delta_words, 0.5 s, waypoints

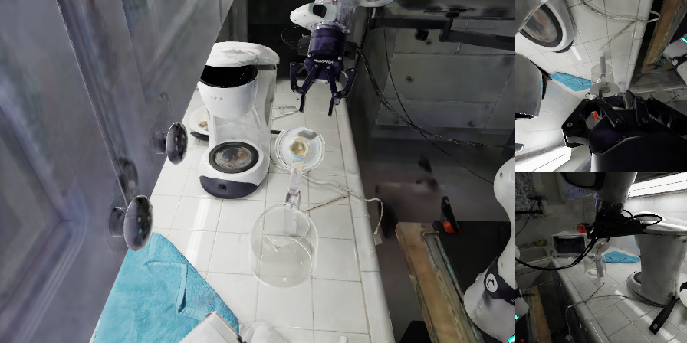R 123 415 675, -17 75 -64, 96 -2 -29, 58. Camera 681, 0 66 75, 100 0 0

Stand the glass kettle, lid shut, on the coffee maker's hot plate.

R left 13 down 24 away 6 ccw 2 tipleft 1 close 1
